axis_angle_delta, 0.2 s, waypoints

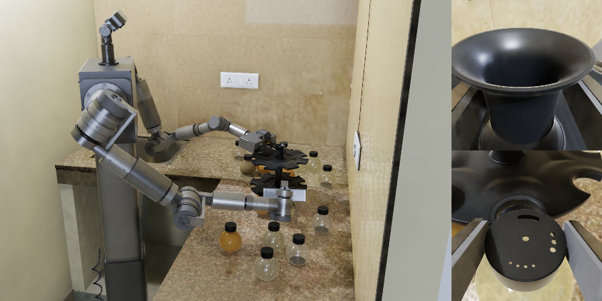R 637 -99 119, 24 86 -45, 97 -26 2, 41. L 650 53 249, 64 -75 -16, -76 -65 0, 38. Camera 178 -1766 933, 13 93 -34, 99 -14 0

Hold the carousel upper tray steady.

right position: 0.1 0.4 -0.1; rotation: -0.91 -0.41 -0.06 0.1; gripper: 3.7
left gripper: 3.4
